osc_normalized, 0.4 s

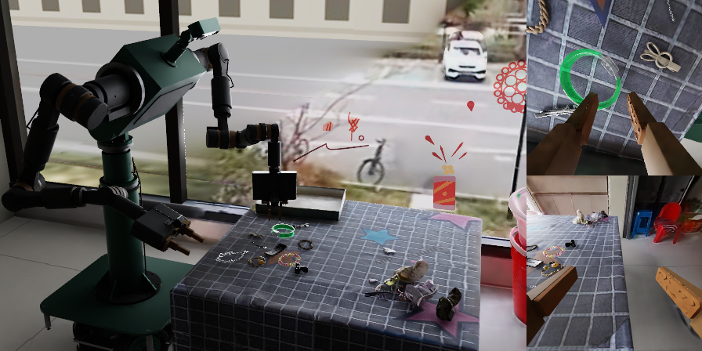R 350 -433 129, 93 -1 -37, -1 -100 1, 72. L 439 -25 53, 7 -17 -98, -94 -34 -1, 26. Camera 1005 -1675 832, -32 88 -34, 94 34 0

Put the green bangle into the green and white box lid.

[0.000, 0.000, 0.000, 0.000, 0.000, 0.000, -1.00, 0.000, -0.051, -0.168, 0.014, 0.006, -0.021, 0.30]
